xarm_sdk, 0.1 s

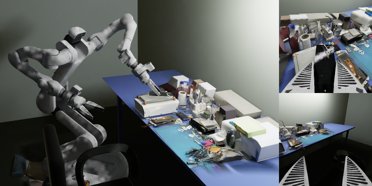R 281 -268 134, 93 -3 -37, -3 -100 0, 119. L 543 139 165, 63 20 -75, 30 -95 0, 67. Camera 1066 -1665 841, -32 88 -34, 94 34 0
right.set_servo_cartesian([281.3, -268.2, 133.7, 179.3, -68.4, -1.3])
right.set_gripper_position(845)
left.set_servo_cartesian([542.6, 138.7, 165.3, 180.0, -41.1, 17.3])
left.set_gripper_position(472)

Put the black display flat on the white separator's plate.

right.set_gripper_position(843)
left.set_servo_cartesian([527.6, 152.4, 162.1, 180.4, -41.7, 21.1])
left.set_gripper_position(434)
